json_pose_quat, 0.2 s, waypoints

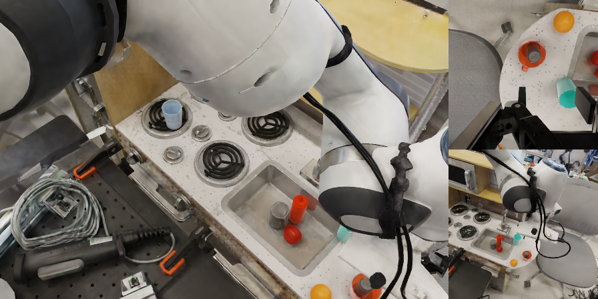R 542 -365 200, 11 2 -99, -15 99 0, 57. Camera 181 -373 856, 39 42 -82, 73 -68 0
{"arm": {"position": [0.542, -0.365, 0.200], "rotation": [0.053, -0.075, 0.996, 0.006], "gripper": 0.057}}

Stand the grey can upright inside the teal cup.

{"arm": {"position": [0.548, -0.372, 0.158], "rotation": [0.058, -0.083, 0.995, 0.004], "gripper": 0.051}}
